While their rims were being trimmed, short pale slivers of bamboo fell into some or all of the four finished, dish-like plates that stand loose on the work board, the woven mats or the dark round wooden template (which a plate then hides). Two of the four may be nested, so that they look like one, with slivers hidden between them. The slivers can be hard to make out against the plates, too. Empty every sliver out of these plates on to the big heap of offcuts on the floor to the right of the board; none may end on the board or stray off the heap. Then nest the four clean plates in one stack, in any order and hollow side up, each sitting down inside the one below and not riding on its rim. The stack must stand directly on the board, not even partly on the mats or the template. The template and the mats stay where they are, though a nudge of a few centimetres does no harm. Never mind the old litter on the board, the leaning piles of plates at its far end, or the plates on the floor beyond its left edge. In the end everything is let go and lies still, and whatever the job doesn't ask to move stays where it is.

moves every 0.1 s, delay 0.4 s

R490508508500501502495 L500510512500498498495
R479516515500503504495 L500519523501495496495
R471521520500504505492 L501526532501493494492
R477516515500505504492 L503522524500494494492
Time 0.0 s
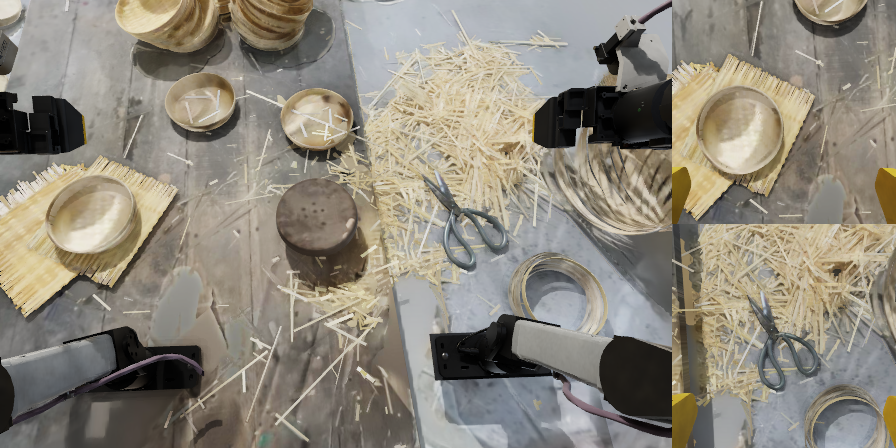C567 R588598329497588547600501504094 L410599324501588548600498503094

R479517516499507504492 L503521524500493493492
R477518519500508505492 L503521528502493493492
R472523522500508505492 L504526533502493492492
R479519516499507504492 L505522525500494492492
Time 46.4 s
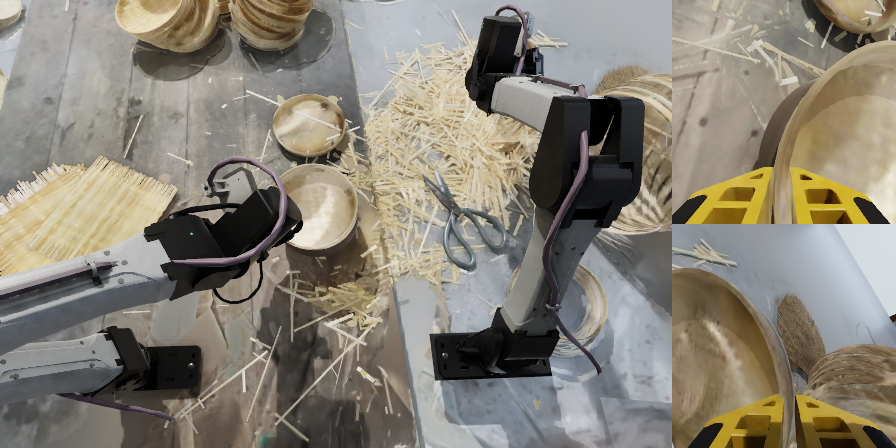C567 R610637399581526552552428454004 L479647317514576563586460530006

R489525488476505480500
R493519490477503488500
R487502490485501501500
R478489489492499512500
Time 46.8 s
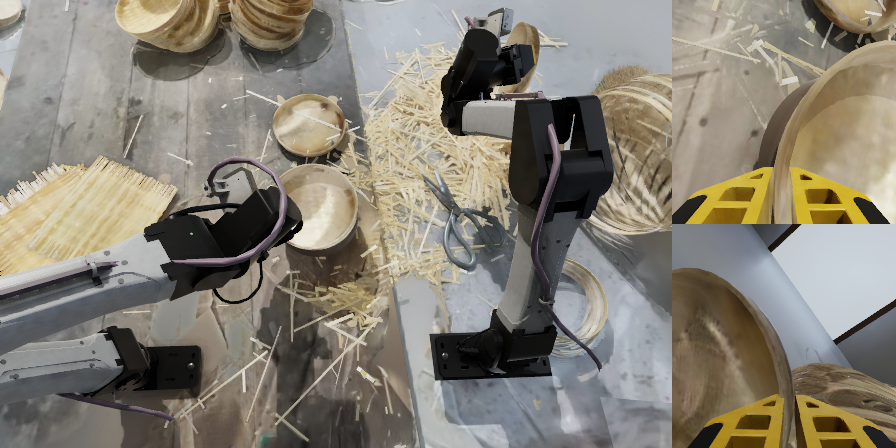C567 R603630398587498549529422445004 L479647317514576563586460530006

R479473488506499515500
R475451489524501522500
R474451492523503526500
R481463494523503522500
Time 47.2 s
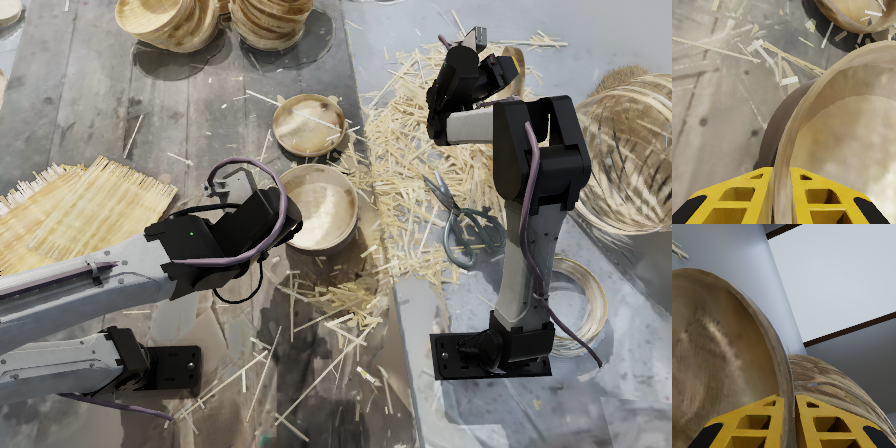C567 R598639396588503547517405475004 L479647317514576563587460530006

R474467496528504526500
R470475493520503527500
R475480497520502524500
R469485501523502527500
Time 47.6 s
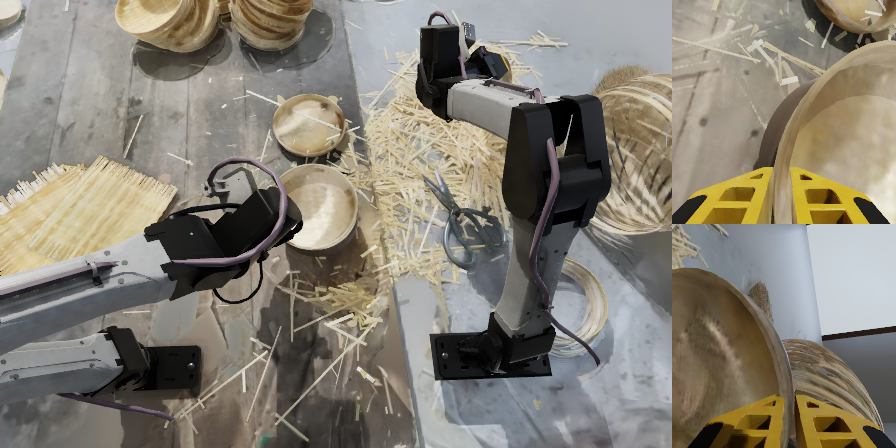C567 R589633393587519546530406483004 L479647317514576563587460530006

R466497495514502527500
R471499497512502523500
R465505499512502524500
R463513496506502525500
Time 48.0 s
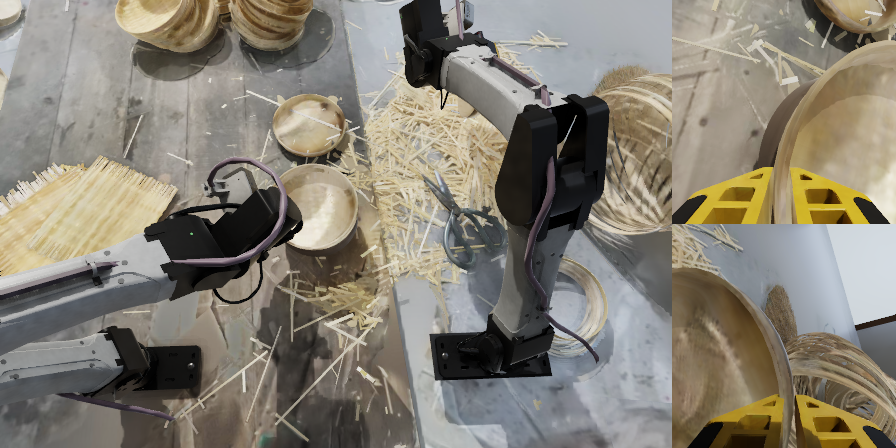C567 R580626390583530547546415473004 L479647317514576563587460530006

R470514498505501521500
R465512498506501523500
R463511494503501524500
R469510496503502520500
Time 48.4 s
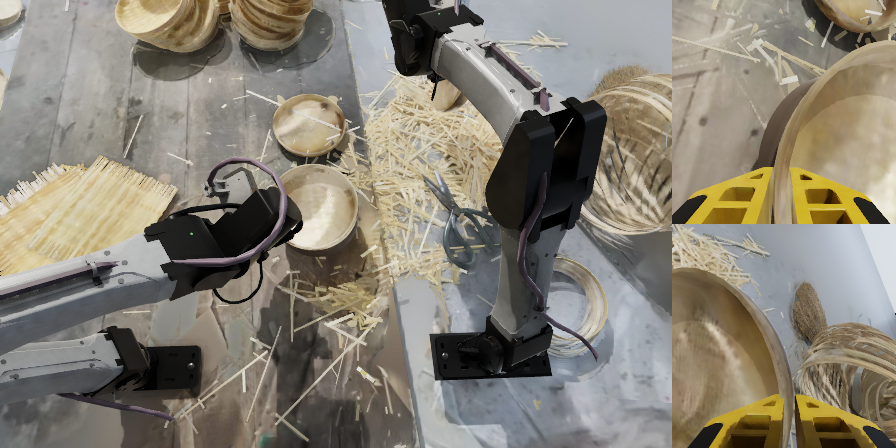C567 R571622388576542549561428468004 L479647316514577563587460530006

R465511496503502522500
R462513493501502523500
R469512495501501519500
R464511494501501521500
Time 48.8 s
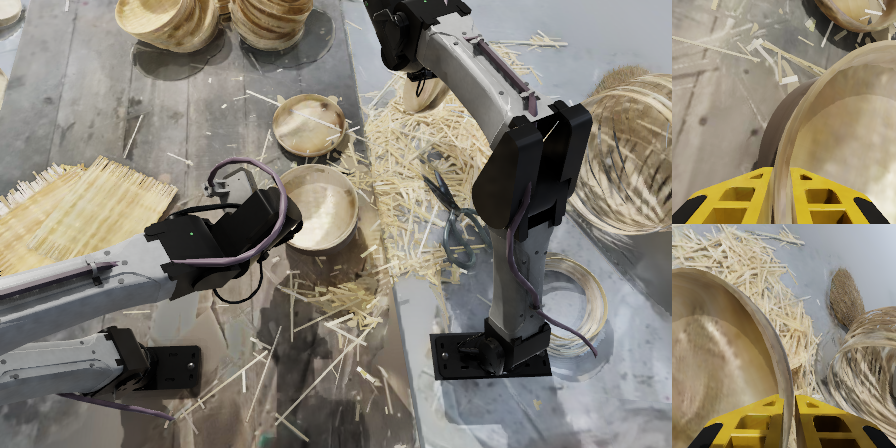C567 R560622386566555551574442466004 L479647316514577563586460530006

R462511492499501522500
R468509494499501519500
R464512493499501521500
R461514491498501523500
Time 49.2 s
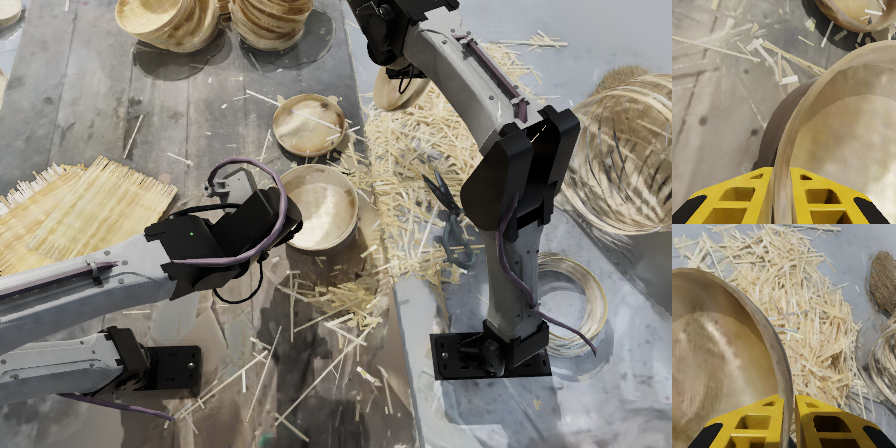C567 R550623384555565552583457466004 L479647316514577563587460530006

R469514493498501518500
R467516492498501520500
R465519493499501523500
R463527491498500526500
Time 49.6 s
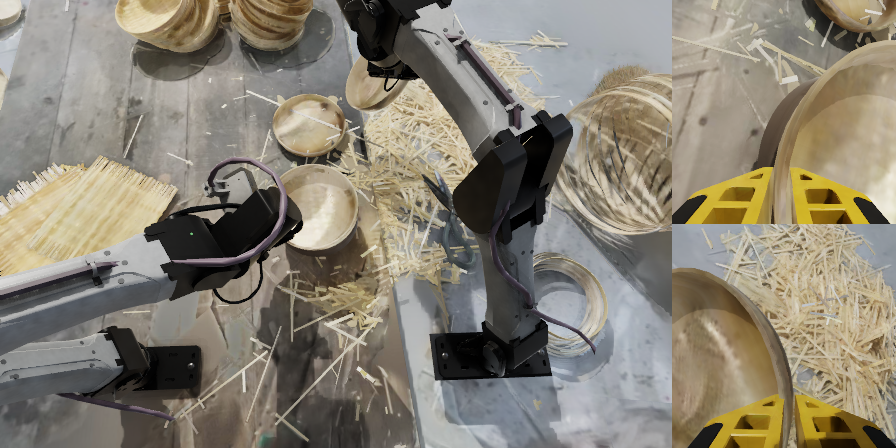C567 R540623382542573554590473466004 L479647316514577563587460530006

R464530485496499527500
R469527484497499528500
R472525484498499529500
R482517485497500522500
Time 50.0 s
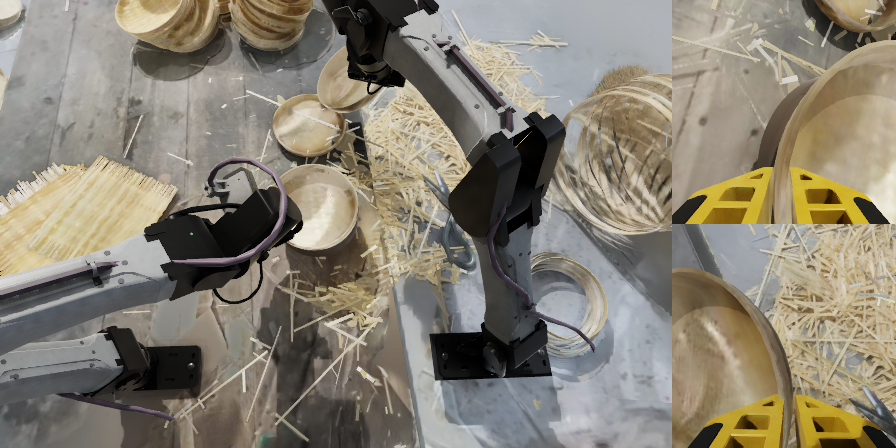C567 R529629382527579554594491467004 L479647316514577563587460530006

R484518485496499520500
R484517489498500519500
R486517488498500519500
R492511489497500514500
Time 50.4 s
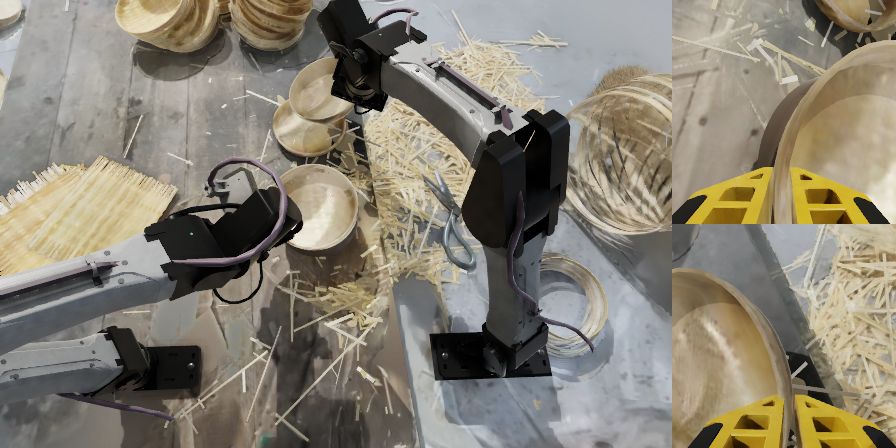C567 R520641380505583555594515468004 L479647316514577563587460530006

R495508490497500511500
R497504494499500510500
R499505494499501508500
R501504493499501507500
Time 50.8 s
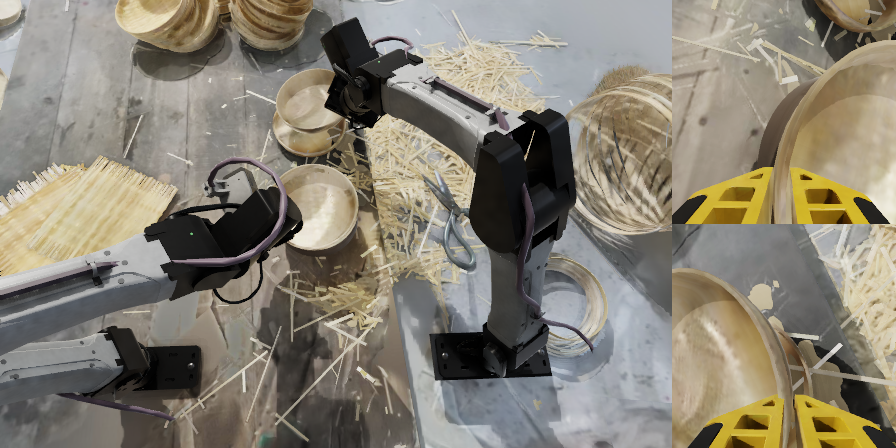C567 R514649378492584554591529469004 L479647316514577563586460530006

R501502495499501507500
R501502495499501506500
R501502496499501506500
R502504496499501506500
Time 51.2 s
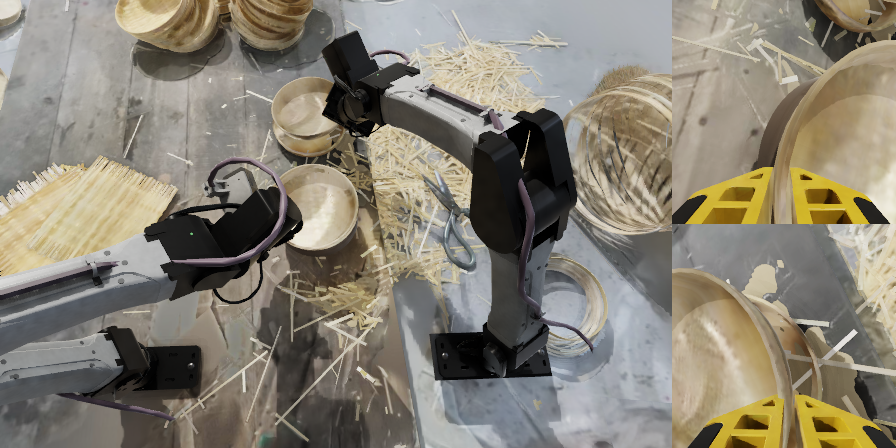C567 R512653377486583553589534469004 L479647316514577563586460530006

R502503495499501506500
R503502495498501505500
R504499495498501504500
R504498496499501504500
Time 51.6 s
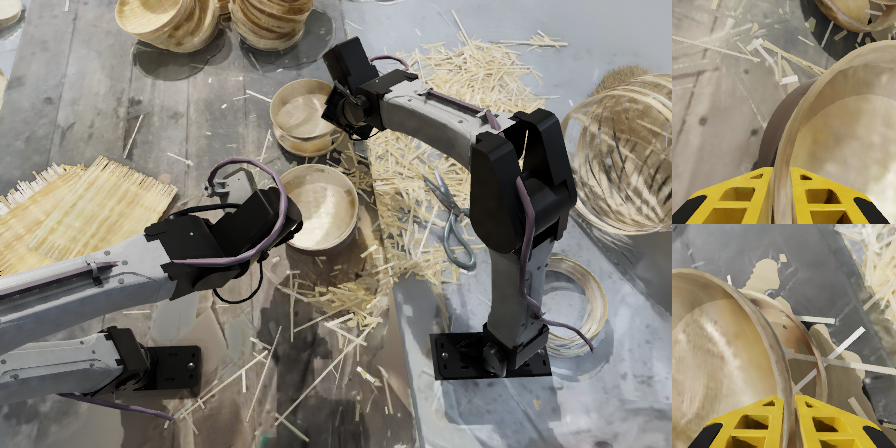C567 R512655377484583554588537470004 L479647316514577563586460530006

R504498496499501503500
R504498496499501503500
R503495497499501503500
R502494499
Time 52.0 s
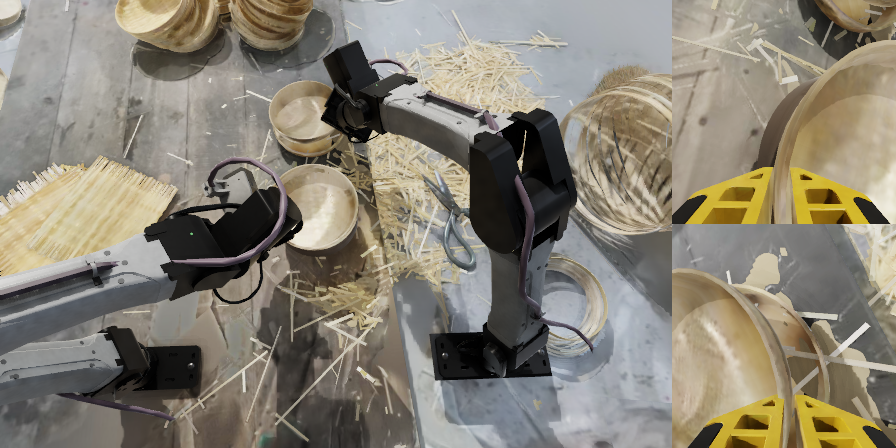C567 R511657377483583554587538470004 L479647316514577563586460530006

R502494501
R502498501
hold
hold
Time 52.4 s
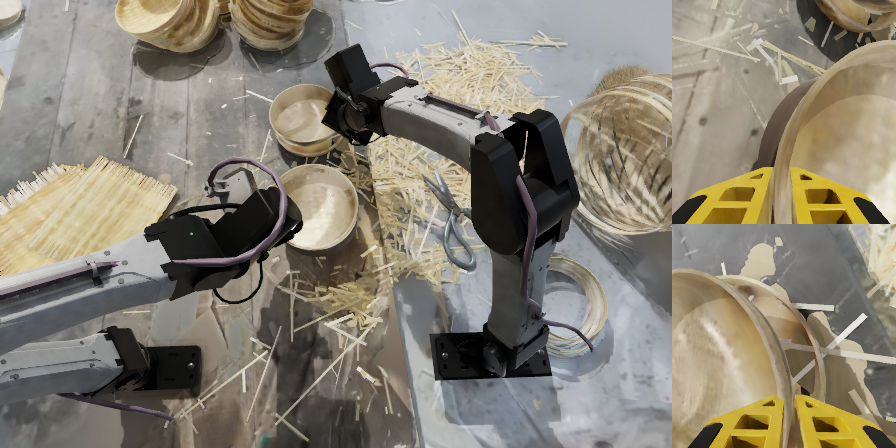C567 R511657376481583552587539469004 L479647316514577563586460530006

hold
hold
R501510500
R502519501
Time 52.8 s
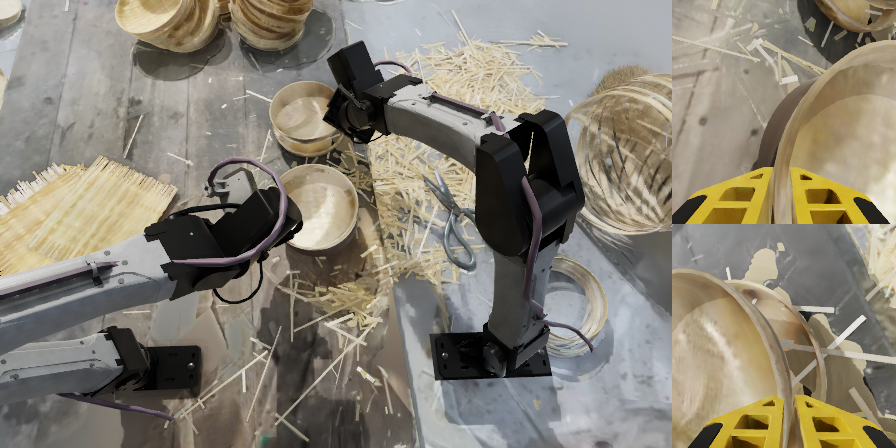C567 R512656376481583553586540468004 L479647316514577563586460530006

R503526499
R503530499
R502527498498499498514 L500500500500500500514
R501524497497499498507
R502522496496499497500 L500500500500500500496
R501521497496499497500 L500500500500500500492
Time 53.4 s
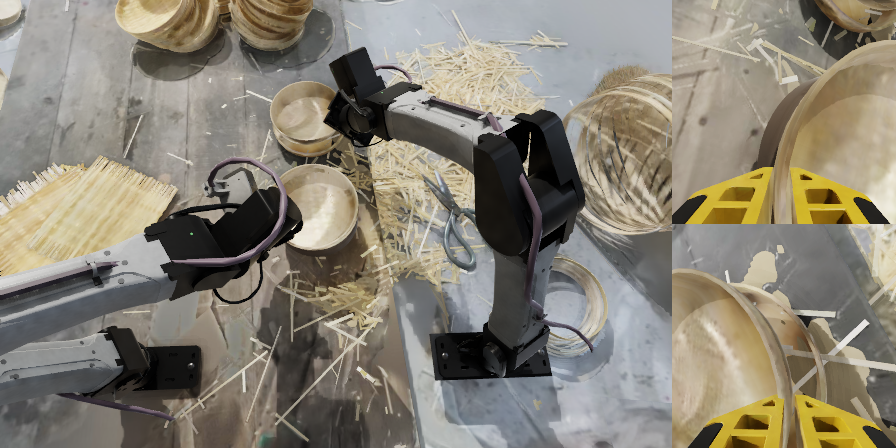C567 R512658377479581555585543469004 L479647316514577563586460530006

R501520497496499497500
R501520497496499497500
R501518498497499497500
R501511498498500498500
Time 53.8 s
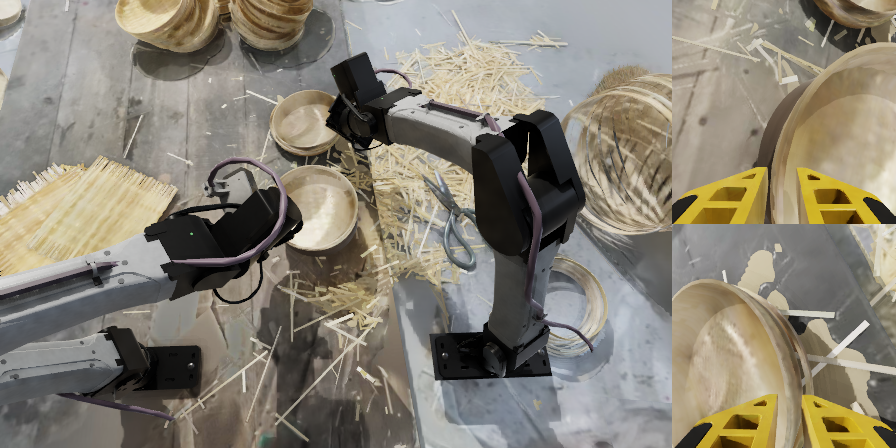C567 R512659377479580556585544470011 L479647316514577563586460530011

R500505499
R497488504503500501500 L503490502502500497500
R495474508505500503500 L506480504503500494500
R497452505505499502525 L502460502503500495523
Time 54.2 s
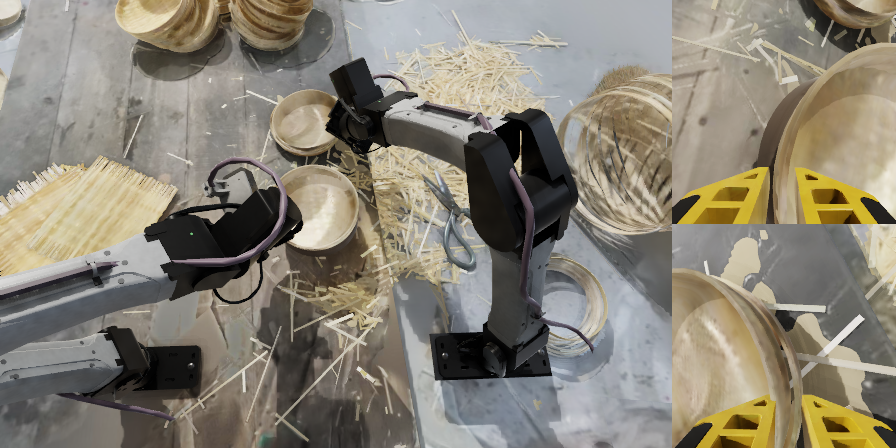C567 R512664376480582554585542468011 L479647316514577563586460530011

R499430503505499502525 L498440500503500495523
R493419497508495502519 L489441498504500495518
R489426502512496505508 L492458500504500494508
R487434495511493503500 L483475495502501498500
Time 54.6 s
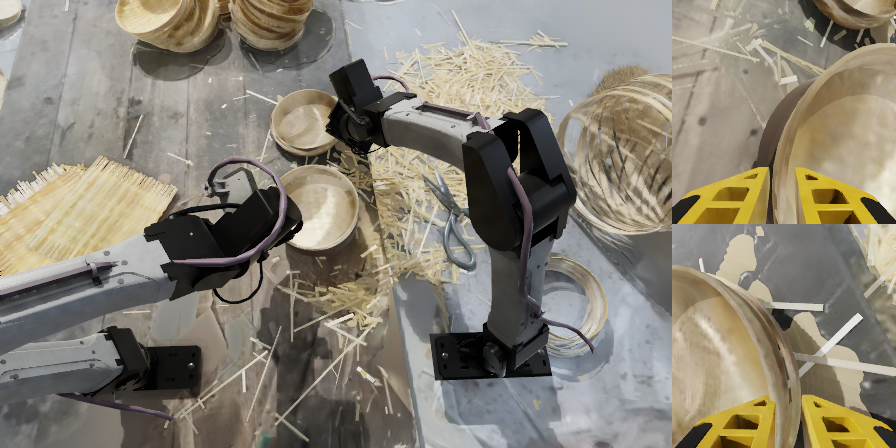C567 R512664375481583552586540468017 L479647316514577562587460530017

R484445484507491499500 L475481493
R484453484506491499500 L478481495
R480447483509489499500 L473484493
R481443478510488498500 L466491489
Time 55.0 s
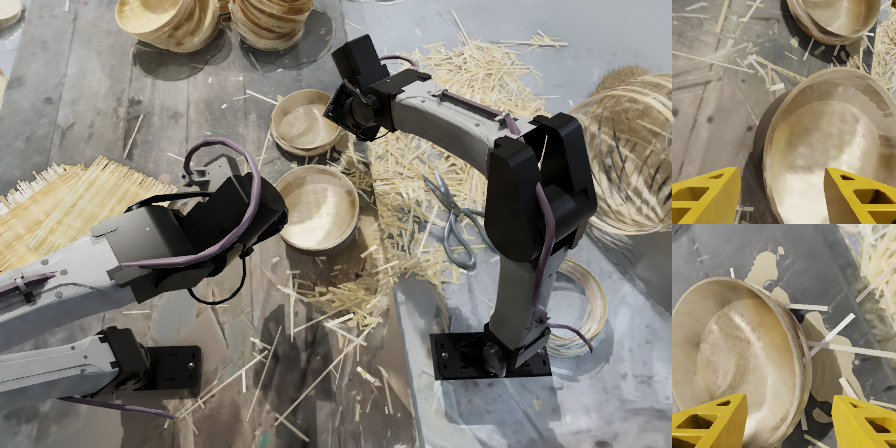C567 R513651374480583553587539470042 L476634314516575563586457529041

R480441472510486497500 L459492486499500502500
R482445480510489499500 L469492490
R483448479510489498500 L470493489
R484453475510488497500 L466495487500502503500
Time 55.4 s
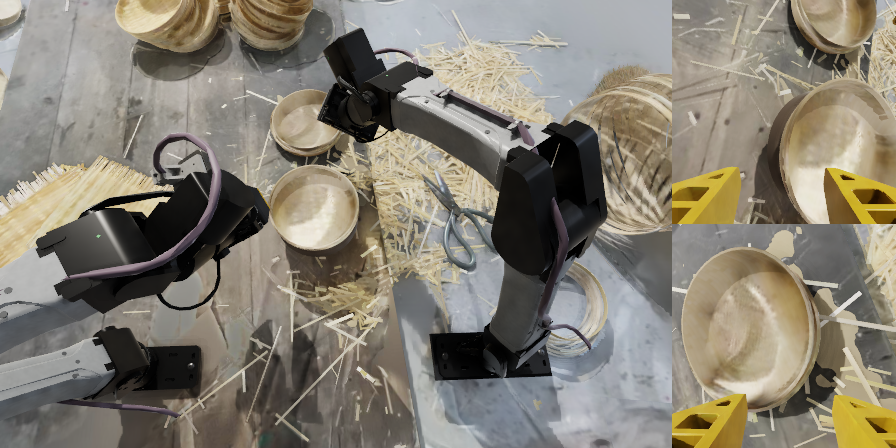C567 R510645367480585549591535479042 L469629312518574564585455529041

R481453468509486496500 L460493485500502502500
R485456478509490498500 L474494490501503502500
R486460478509490498500 L476493489500504502500
R486465474509489497500 L472492487500504502500
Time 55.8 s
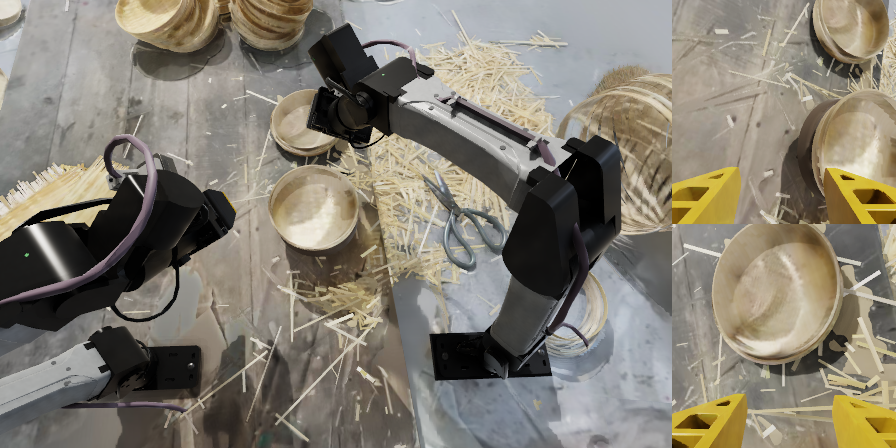C567 R505637359477585548595530492042 L457626309516574565584455530041

R482466465509487496500 L465487485501503502500
R486468474508490499500 L479486489503505501500
R487470474508491499500 L482487489502507501500
R487473472508490497500 L478487488501507502500
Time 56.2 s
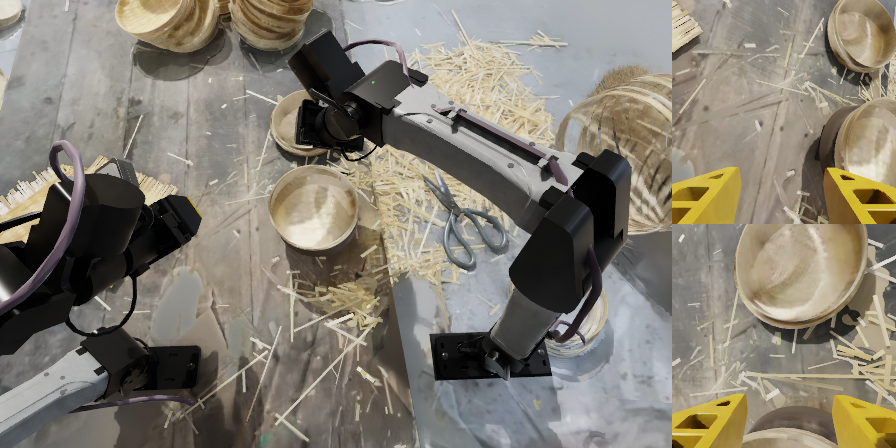C567 R500633349476586546597524505042 L447623305515574566584456531041

R483473463508488496500 L471484485502506502500
R485473470507490498500 L483482489504509502500
R486474473507490498500 L499488494503512501500
R485475472507490498500 L508494498501512500500
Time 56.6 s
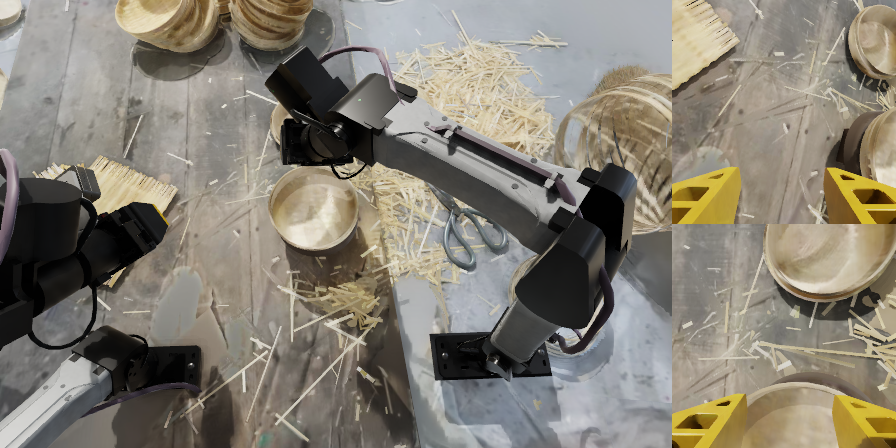C567 R494630340475586544596519518042 L436622302512575565584457534041

R481477469507489498500 L507497498500508499500
R484478476507491499500 L504498499499504499500
R488480481506493499495 L502497499
R491483485506494498495 L502497498
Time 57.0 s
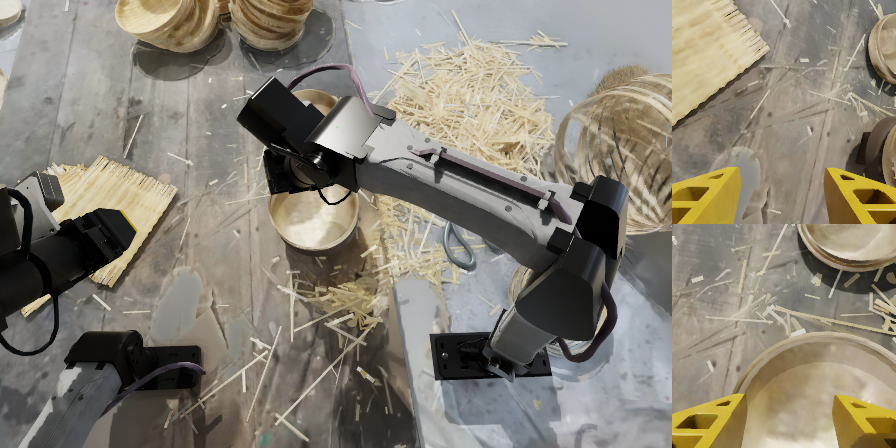C567 R489630329476588541594511531042 L428621299511576564585459533041

R490484485505494499492 L502496498
R490486487505495499492 L501496498
R491488489505496499492 L501496498
R492490491504496499492 L501495499
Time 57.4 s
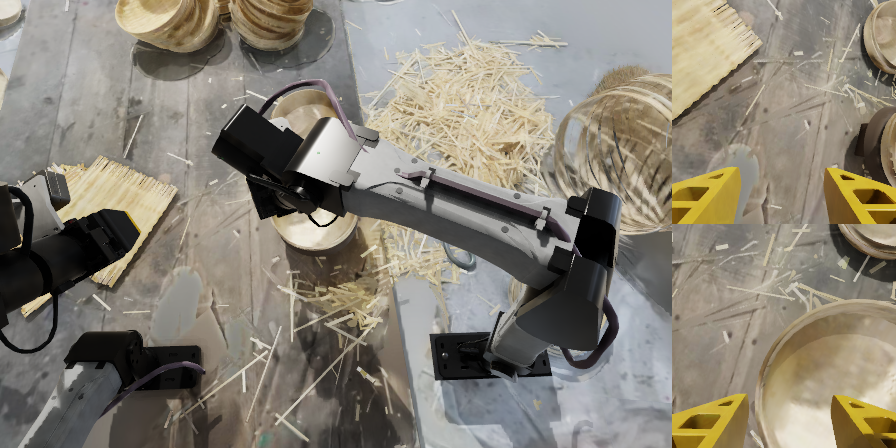C567 R484629320476588540591507541039 L429621299514576563586459530041

R492490492504497499492 L500495500
R493490493504497499492 L500495500
R493489494504498500492 L500497500
R495490496504498500492
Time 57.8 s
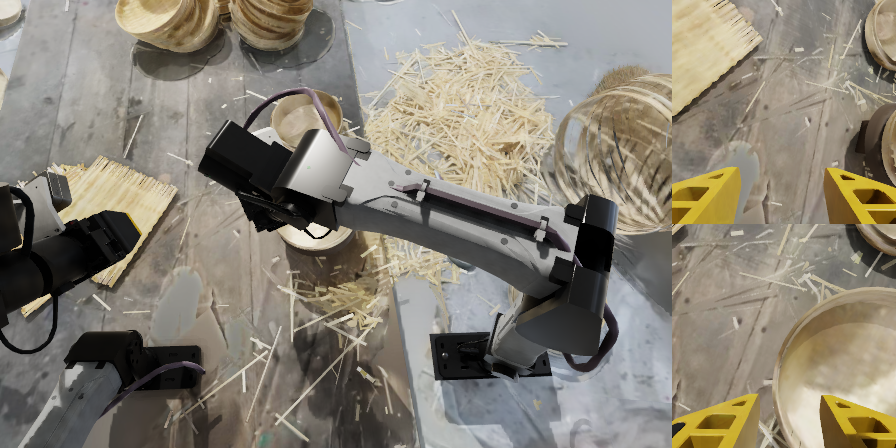C567 R482628315476589539588504547028 L429622299514577562586459530041

R496492497503499500493
R497492498503499500494
R496491499503499501495
R496490499504499501495
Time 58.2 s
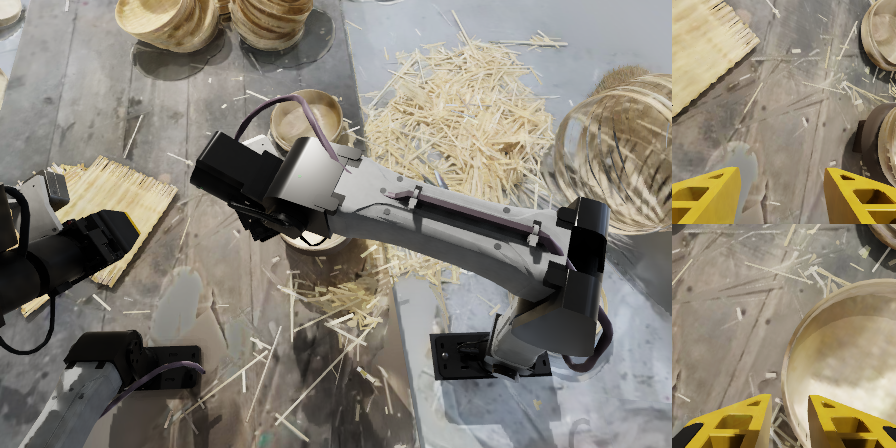C567 R481629313477589539587501549016 L429621299515576563586459529041

R496490499504500501500
R496490499504500501500
R496490500503500501500
R497491500
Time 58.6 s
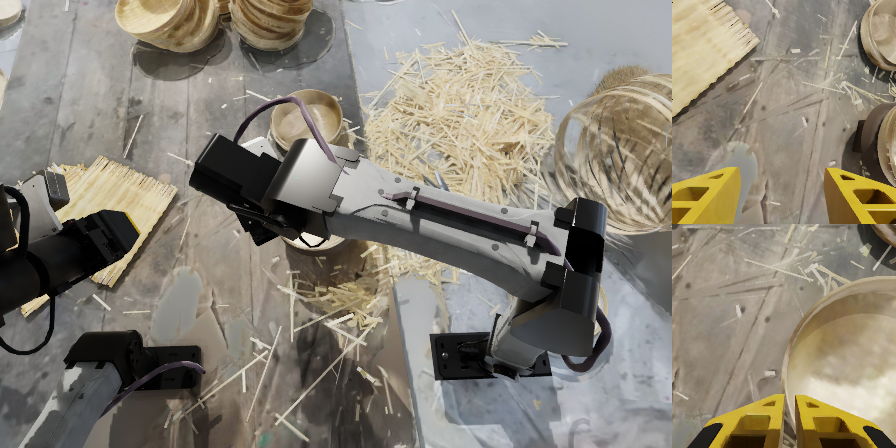C567 R481629312477590538587501550002 L429621299515576563586459529041

R498494501
R500497500
hold
hold
